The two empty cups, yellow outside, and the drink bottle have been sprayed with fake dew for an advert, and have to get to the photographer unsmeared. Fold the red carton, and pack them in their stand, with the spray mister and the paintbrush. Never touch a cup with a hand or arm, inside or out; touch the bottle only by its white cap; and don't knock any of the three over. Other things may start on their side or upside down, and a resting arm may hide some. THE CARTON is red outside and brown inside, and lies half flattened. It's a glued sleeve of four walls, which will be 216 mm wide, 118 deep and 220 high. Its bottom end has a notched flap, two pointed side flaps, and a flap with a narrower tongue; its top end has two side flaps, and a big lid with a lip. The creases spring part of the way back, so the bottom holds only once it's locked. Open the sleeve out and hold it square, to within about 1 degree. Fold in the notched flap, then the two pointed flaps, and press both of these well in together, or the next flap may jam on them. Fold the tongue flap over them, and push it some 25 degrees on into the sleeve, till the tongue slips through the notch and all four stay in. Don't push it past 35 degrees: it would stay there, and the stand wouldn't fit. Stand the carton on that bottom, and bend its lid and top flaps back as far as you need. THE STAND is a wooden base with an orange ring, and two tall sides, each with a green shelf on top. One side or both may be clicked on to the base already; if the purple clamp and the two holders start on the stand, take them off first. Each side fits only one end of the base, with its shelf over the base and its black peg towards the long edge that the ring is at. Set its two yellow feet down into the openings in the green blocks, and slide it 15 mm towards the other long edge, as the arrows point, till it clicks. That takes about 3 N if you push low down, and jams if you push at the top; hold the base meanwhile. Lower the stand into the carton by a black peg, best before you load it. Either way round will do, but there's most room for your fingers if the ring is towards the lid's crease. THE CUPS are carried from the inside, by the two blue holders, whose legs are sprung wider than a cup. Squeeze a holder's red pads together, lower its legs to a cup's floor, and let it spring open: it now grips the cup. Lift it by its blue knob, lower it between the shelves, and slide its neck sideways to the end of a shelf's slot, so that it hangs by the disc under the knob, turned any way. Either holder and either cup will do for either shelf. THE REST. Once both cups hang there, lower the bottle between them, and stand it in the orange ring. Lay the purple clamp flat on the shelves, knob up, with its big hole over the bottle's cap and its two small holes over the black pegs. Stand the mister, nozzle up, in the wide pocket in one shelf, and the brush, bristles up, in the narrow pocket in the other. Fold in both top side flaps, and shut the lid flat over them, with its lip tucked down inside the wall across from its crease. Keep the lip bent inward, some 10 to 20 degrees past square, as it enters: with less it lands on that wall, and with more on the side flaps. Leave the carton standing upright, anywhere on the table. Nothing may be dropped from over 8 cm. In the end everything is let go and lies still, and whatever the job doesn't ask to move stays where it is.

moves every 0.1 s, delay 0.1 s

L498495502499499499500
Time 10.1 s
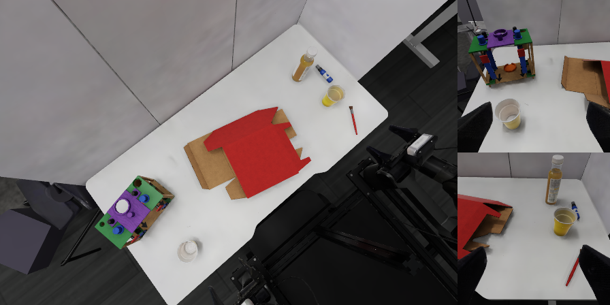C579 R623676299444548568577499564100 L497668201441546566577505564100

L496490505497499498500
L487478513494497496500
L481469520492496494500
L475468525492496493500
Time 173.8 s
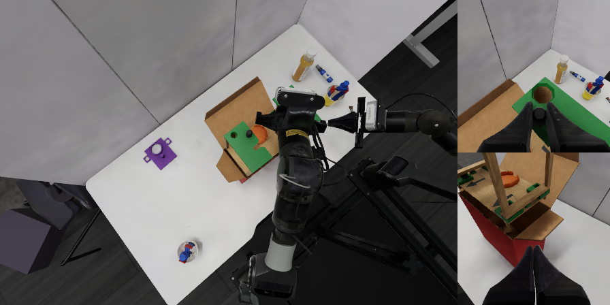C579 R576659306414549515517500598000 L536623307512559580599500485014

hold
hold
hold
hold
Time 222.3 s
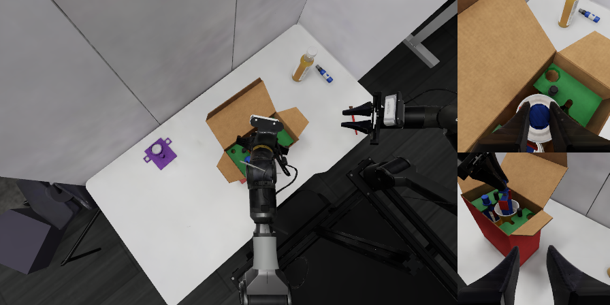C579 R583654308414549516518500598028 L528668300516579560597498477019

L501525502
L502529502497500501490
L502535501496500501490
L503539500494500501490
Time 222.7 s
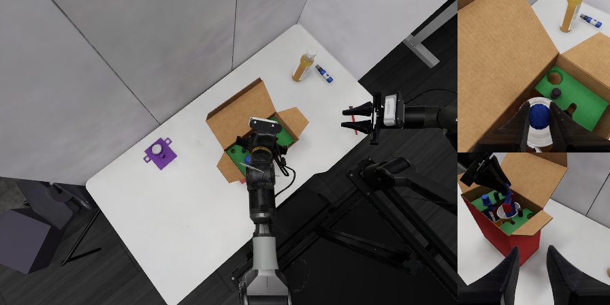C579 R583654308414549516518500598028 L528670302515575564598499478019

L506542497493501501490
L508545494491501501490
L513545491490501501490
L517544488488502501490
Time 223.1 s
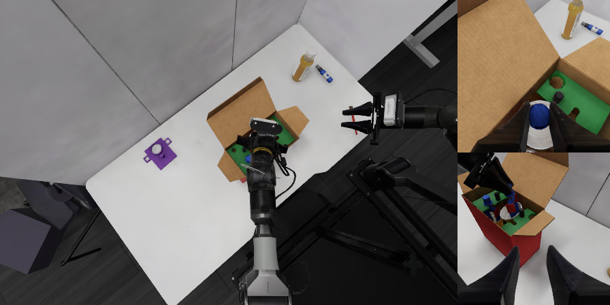C579 R583654308414549516518500598028 L528670303515572568598500479019

L517544487487502501490
L518544485486502501490
L519544484486502501490
L520545483485503501490
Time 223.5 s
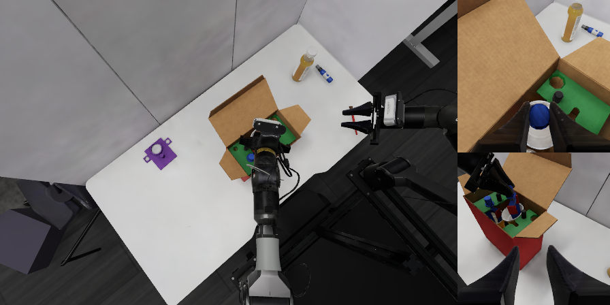C579 R583654308414549516518500598028 L530670304513570570598501480019

L520544483485503500490
L516535486488502500490
L509517492494500500490
L504510495496500501490
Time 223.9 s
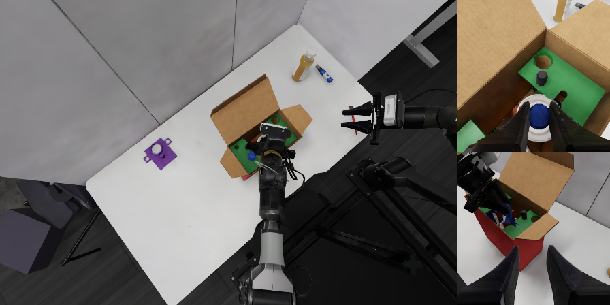C579 R583654308414549516518500598028 L536679300516577562597499477019

L501510495496500501490
L500510496497500501490
L500510496497500501490
L500509496496500501490
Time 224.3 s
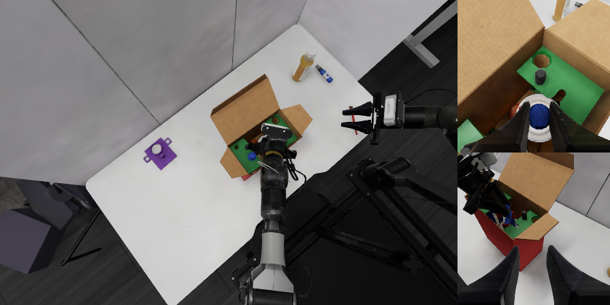C579 R583654308414549516518500598028 L537680300515577561597499477019

L500509496497500501490
L500508496497500501490
L500507497
L500504498
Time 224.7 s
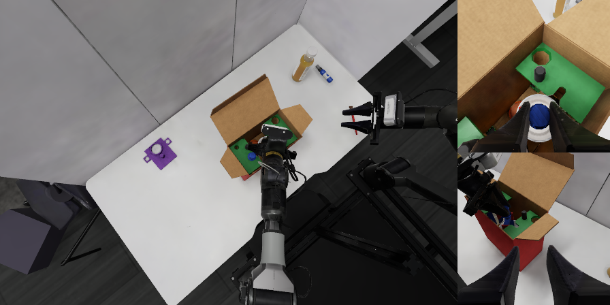C579 R583654308414549516518500598028 L537681299515578560597499477019

L500503499
hold
hold
hold
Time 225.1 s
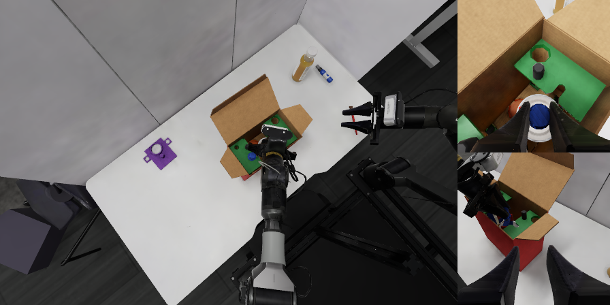C579 R583654308414549516518500598028 L537682298515579559597499478019

hold
L501500501
L503500502
L506500504
L508499507
L510498509502500500490
L511497510
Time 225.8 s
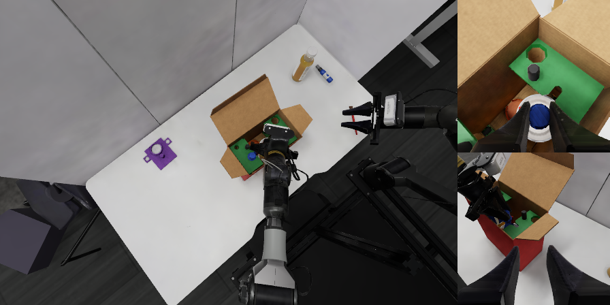C579 R583654308414549516518500598028 L539683299515580558597499477019

L512497511
L511496512
L508495509
L509496507
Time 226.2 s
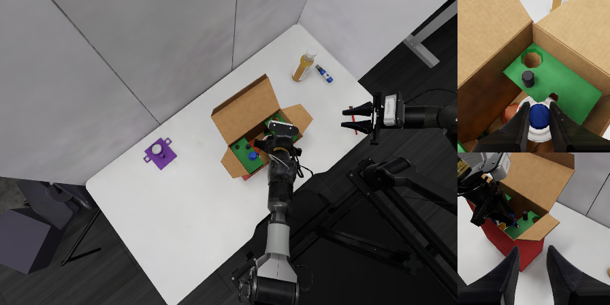C579 R583654308414549516518500598028 L542684302514580559597500477019

L510496507
L511496508
L509496506
L509497506
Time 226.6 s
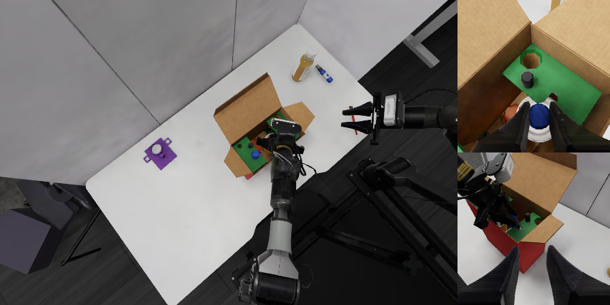C579 R583654308414549516518500598028 L544684303514580559597500478019

L509498506
L508497506
L507498505
L505498504
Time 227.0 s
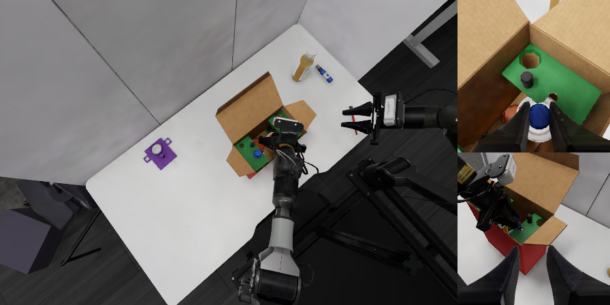C579 R583654308414549516518500598028 L545684304514580559598500478019

L505498503
L504498503
L504498503
L504498503
L504498503
L504497502
L503497502502501498514
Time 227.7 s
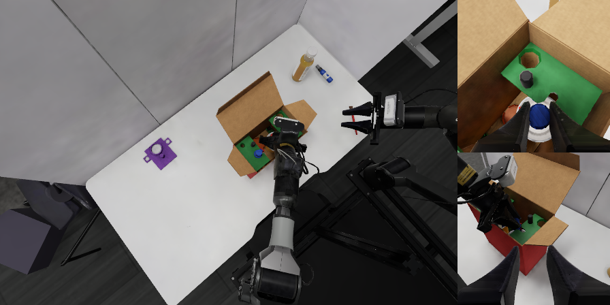C579 R583654308414549516518500598028 L546685305514580559597500478019

L502497502502501499510
L501497502502500499506
hold
L497501499
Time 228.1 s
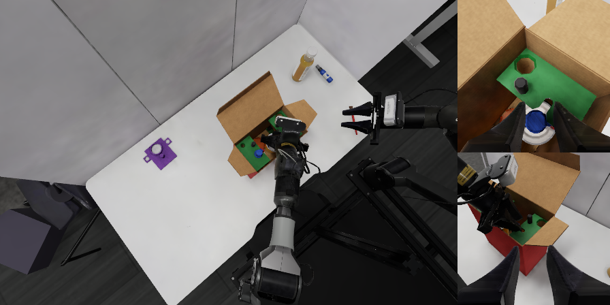C579 R583654308414549516518500598028 L547684306515578560597499477029

L497501499
L497501499
L497501499
L498500499
L498500499
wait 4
L499500499499503501500
L499500499499505501500
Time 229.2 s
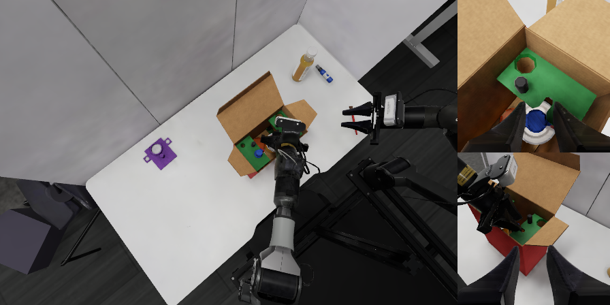C579 R583654308414549516518500598028 L547684305515578560597499477029

L500500498499510501500
L500500498498513501500
L500499498498516501500
L501499498498519501500
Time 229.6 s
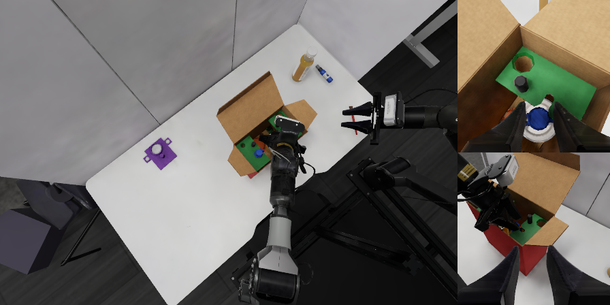C579 R583654308414549516518500598028 L546684305520579558594500467029

L502500498498520501500
L502502498498520501500
L502502497498521501500
L502502497498521501500
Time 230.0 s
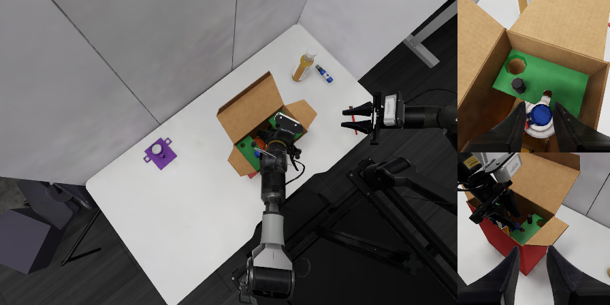C579 R583654308414549516518500598028 L546683304531580552585501448029

L503502497497521501500
L503502497497521501500
L503502496497520501500
L503502496498519501500
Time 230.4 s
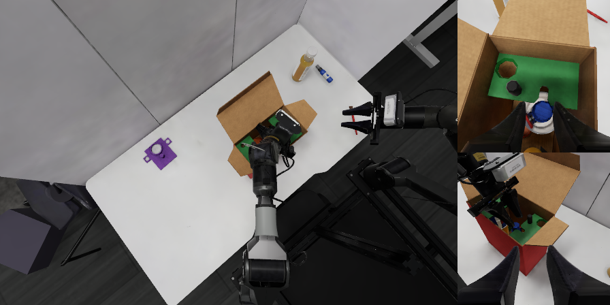C579 R583654308414549516518500598028 L545683304540581543572502430029

L503502496498515500500
L503502497498512499500
L503502498498507499500
L503501499498504499500
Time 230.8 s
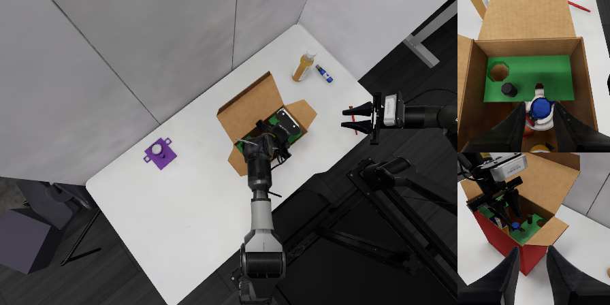C579 R583654308414549516518500598028 L545683303545582535560502420029

L503501499
L503501499
L503502499
L503502499
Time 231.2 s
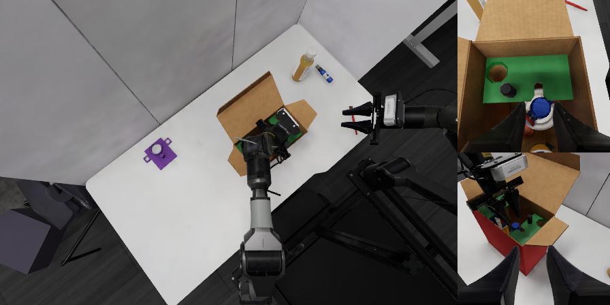C579 R583654308414549516518500598028 L545683303545582534559501419029

L502501500
hold
hold
hold
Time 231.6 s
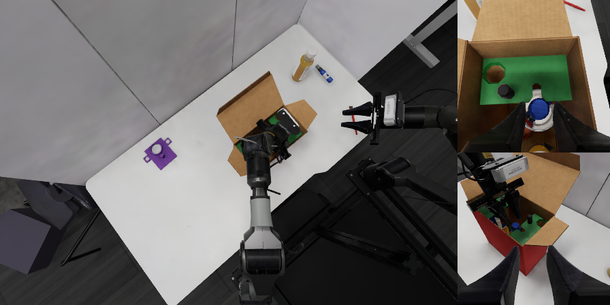C579 R583654308414549516518500598028 L546683303546582533558500419029

hold
L500502500
L500503500
L501506500
L501510500
L500510501
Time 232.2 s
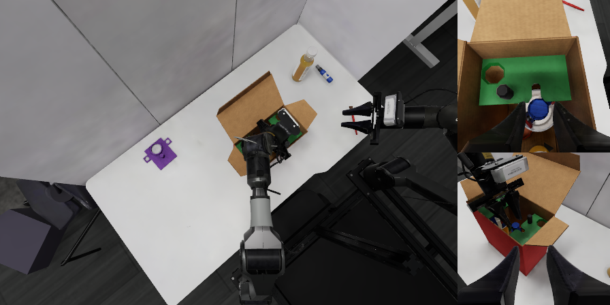C579 R583654308414549516518500598028 L546684302546582532558500418029

L500510502
L500510502
L500509502
L500508503
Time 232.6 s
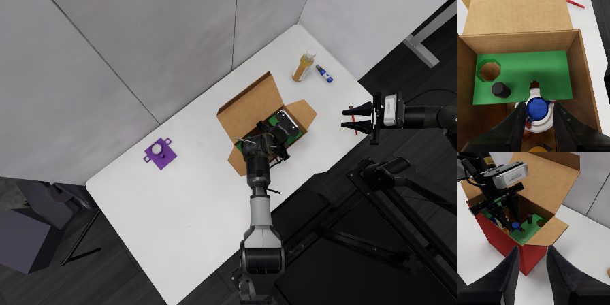C579 R583654308414549516518500598028 L546686302547583532558499418029

L500507503
L500506502
L500504501
L500503501
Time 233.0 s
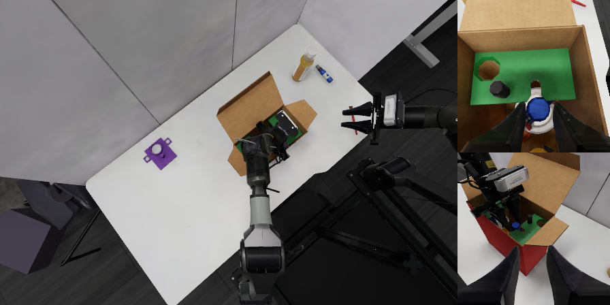C579 R583654308414549516518500598028 L546688303546582532558499418029

L500502502
L500502501501499500472
L500502501501499500472
L500502500501499500481
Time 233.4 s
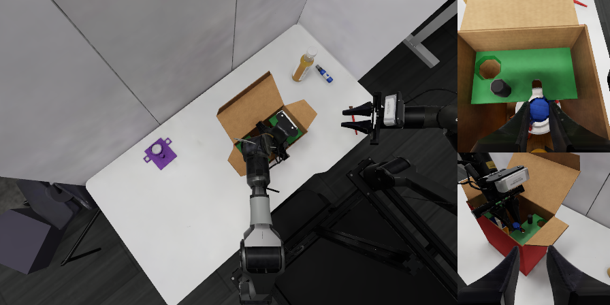C579 R583654308414549516518500598028 L546688303546582533558500419019

L500501500500500500482
L500500500500500500482
hold
hold
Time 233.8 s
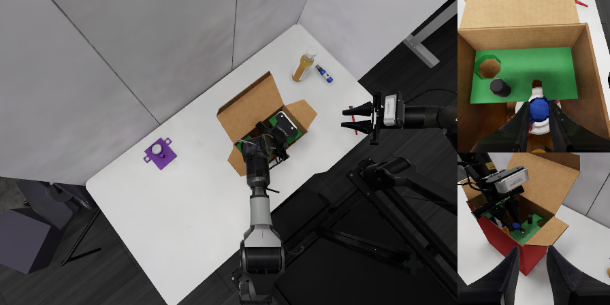C579 R583654308414549516518500598028 L546689303546582533559500419019

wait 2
L499498500
L498497500
L496495499
L493493498
L492491496
L491489496
L493485497
L494481498
L496481498
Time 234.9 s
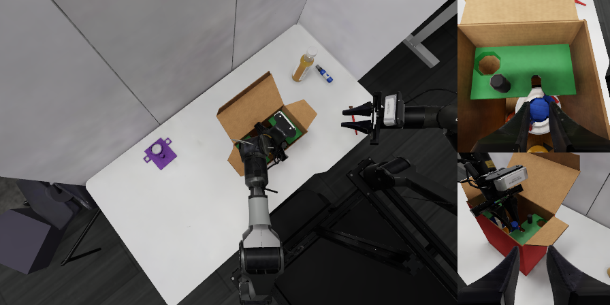C579 R583654308414549516518500598028 L545688302547582532558498419019

L496482498
L496486498
L497489498
L497491498
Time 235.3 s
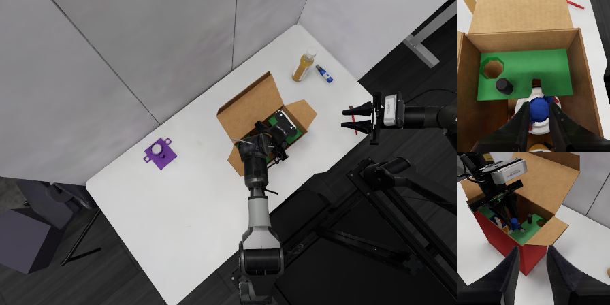C579 R583654308414549516518500598028 L544685302547582532558499418019

L497492498
L497491498
L497491498
L497493499
L498496500
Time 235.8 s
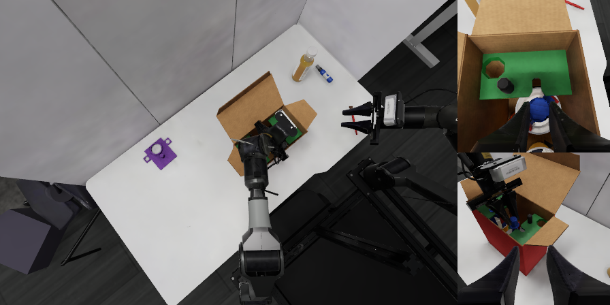C579 R583654308414549516518500598028 L544684302547582533558499418019

hold
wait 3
L501500501
L502499502500500499490
L505499505499500498490
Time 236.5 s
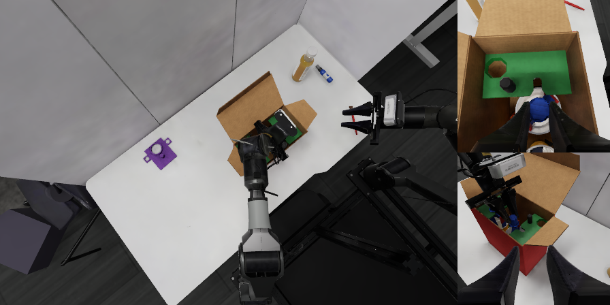C579 R583654308414549516518500598028 L544683302547582533558500419019

L508500507
L511503508498500497490
L512505508498500498490
L512506506
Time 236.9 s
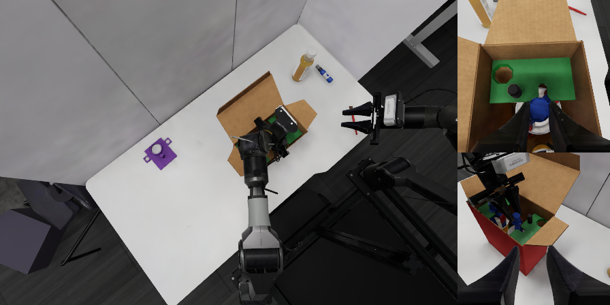C579 R583654308414549516518500598028 L544681304547581534559500419019

L513505505
L512505505
L511505505
L509505504
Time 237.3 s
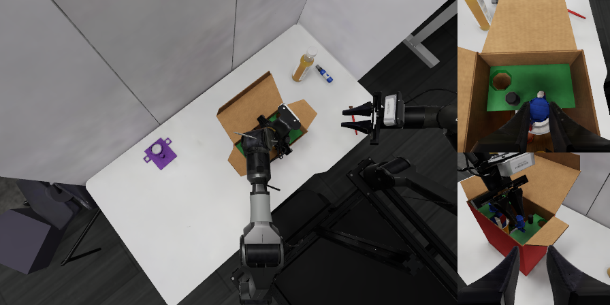C579 R583654308414549516518500598028 L546681306548581533559498419019

L509506506
L510506507
L509506506
L507507505
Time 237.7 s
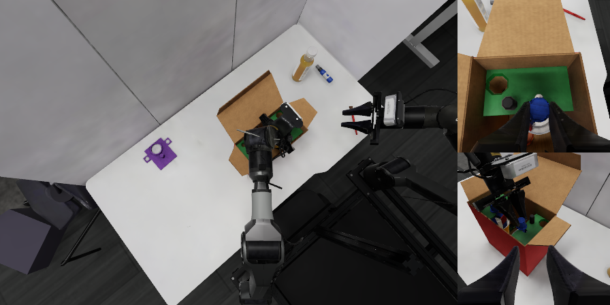C579 R583654308414549516518500598028 L549681307548581533559498419019

L506507504
L505506503
L504505503
L504505503
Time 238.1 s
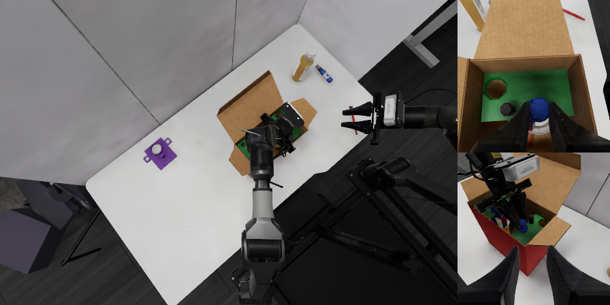C579 R583654308414549516518500598028 L549682307548581532559497419019

L504505503
L504505503
L503504503
L502503502
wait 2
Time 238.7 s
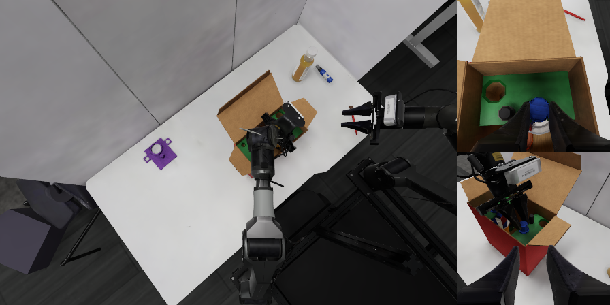C579 R583654308414549516518500598028 L550683308548581533559498419019

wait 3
L501501501
L502501501
L503501502
L503501501
